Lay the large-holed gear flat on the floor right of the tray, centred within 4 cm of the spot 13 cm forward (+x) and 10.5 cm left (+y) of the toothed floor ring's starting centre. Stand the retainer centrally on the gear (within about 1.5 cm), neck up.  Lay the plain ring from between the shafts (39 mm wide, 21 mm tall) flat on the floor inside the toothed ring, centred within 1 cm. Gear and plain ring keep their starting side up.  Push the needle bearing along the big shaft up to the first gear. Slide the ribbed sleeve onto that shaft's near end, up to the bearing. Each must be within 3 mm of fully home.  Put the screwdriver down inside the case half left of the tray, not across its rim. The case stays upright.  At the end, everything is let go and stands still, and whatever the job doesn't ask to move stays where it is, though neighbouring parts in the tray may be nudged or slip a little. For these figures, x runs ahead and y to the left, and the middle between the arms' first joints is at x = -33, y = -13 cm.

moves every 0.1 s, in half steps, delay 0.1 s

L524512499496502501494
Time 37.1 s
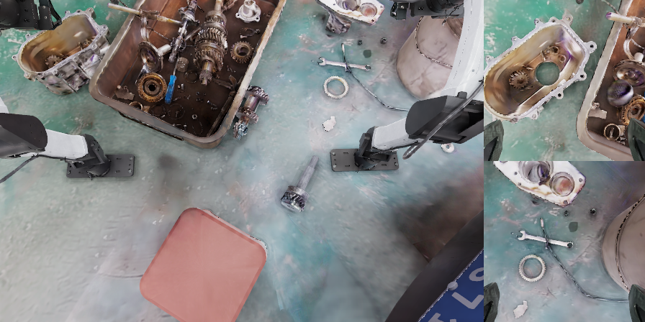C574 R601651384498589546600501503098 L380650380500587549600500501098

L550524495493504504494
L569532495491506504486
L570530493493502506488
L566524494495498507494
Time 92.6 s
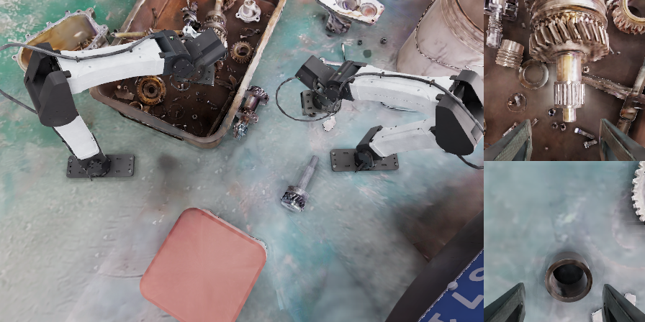C574 R555717354497597523600501510059 L470697373504589545599502488054

R503520505
R502522508
R503520505
R503514505
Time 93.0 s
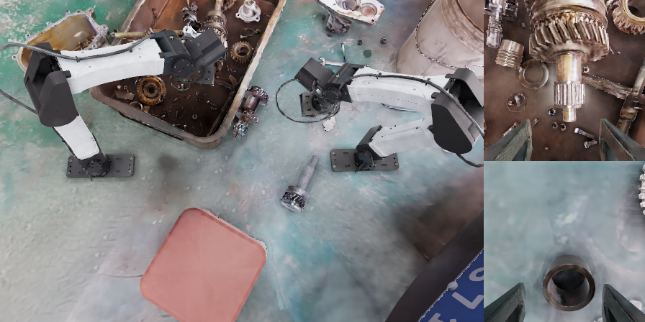C574 R555720354497597523600500510059 L470697373504589545599502488054

R502510508
R502508508
R504508507
R504508507
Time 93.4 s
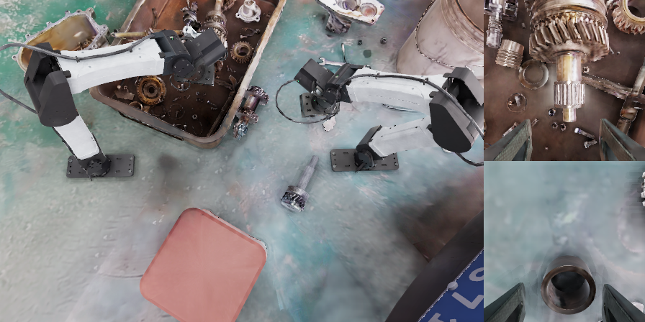C574 R555720354498597523600500510059 L470697373504589545599502488054

R503506503
R500504502
hold
hold
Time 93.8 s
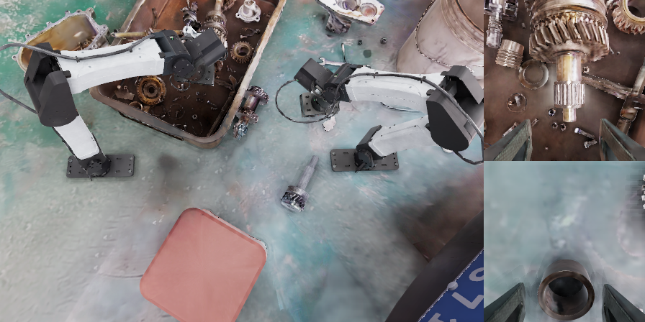C574 R555721354498597522599499511059 L470697373504589545599502488054

R500500502502502502494
R500498500502502502494
R502498500500502500488
R500496500500502500488
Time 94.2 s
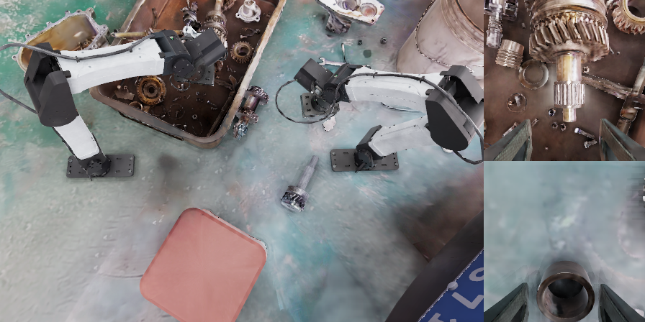C574 R555722354498597522599499511051 L470697373504589545599502488054

R498496502500502502488
R498496502502500502488
R498496500500500500488
R498496500500500500488
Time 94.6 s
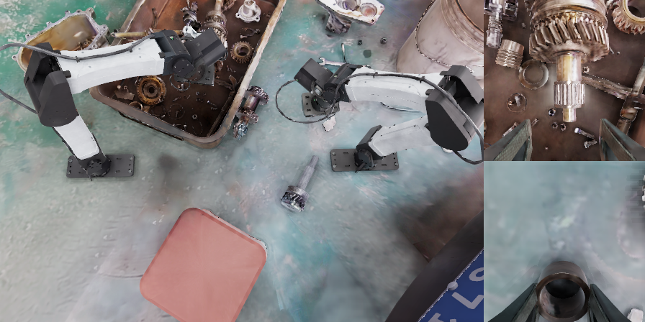C574 R555722355498597522599499511038 L470697373504589545599502488054

R498496500500500502494
R498496500502500502494
R498480502502500500494
R500464502500500500504
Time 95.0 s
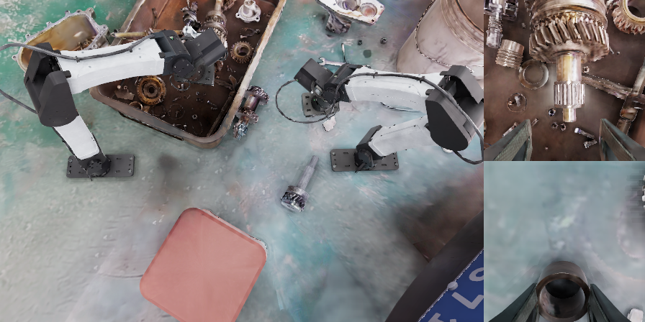C574 R556722354499598522599499511038 L470697373504589545599502488054

R505452521
R507446541508500509500
R525460558508498507500
R537474566505494505500
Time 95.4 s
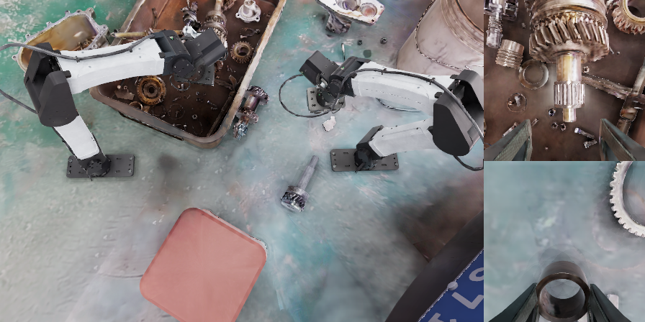C574 R559716356500598521600498507038 L470697373504589545599502488054

R528484553503490503500
R526488554503486503500
R524490556503486503500
R527492558502488502500
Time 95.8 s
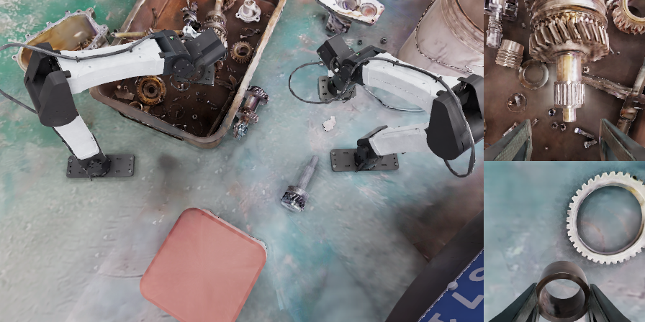C574 R567715364500598521600499505038 L470697373504589545599502488054

R511494541502486502500
R506496538503486503500
R506498536503490503500
R508498539505492503500
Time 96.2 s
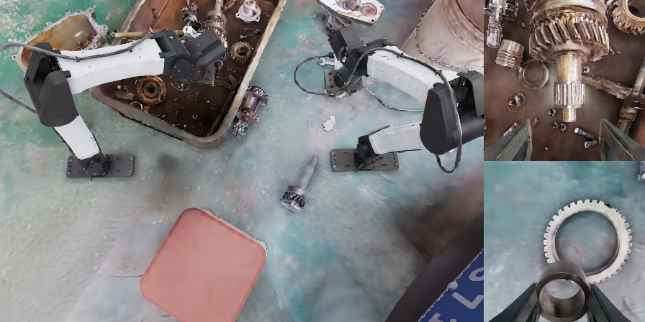C574 R572715369499598521600499507038 L470697373504589545599502488054

R507498533505492503500
R505496532503492503500
R502496528502494502500
R498500527502494502500
